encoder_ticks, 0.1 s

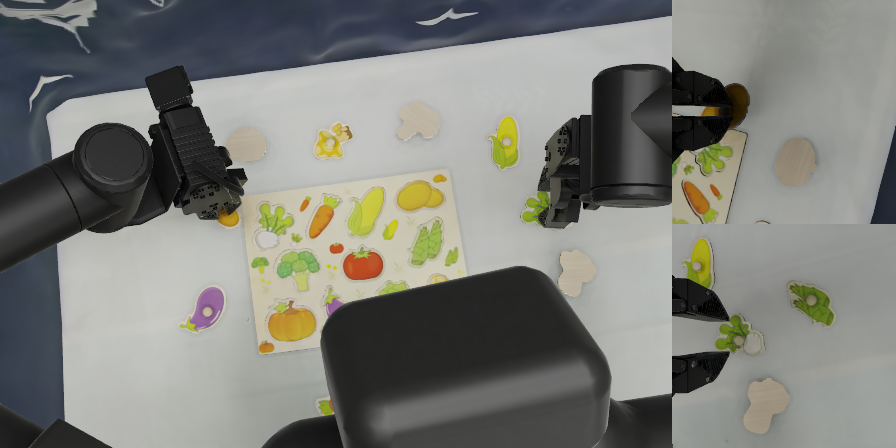R joints -98 -55 126 -125 117 -61 -7, 295 -251 53, 0 0 -100, -98 18 0, 34. L joints -72 54 -101 -110 151 13 69, 352 185 56, 0 1 -100, 25 -97 -1, 12. Camera 78 65 1139, 21 -3 -98, -13 -99 0
937,1427,3484,621,3383,1355,1973,34,1227,2659,900,793,3769,2199,2829,12

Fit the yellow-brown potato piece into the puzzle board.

937,1427,3484,621,3383,1355,1973,34,1245,2611,913,770,3789,2093,2860,0
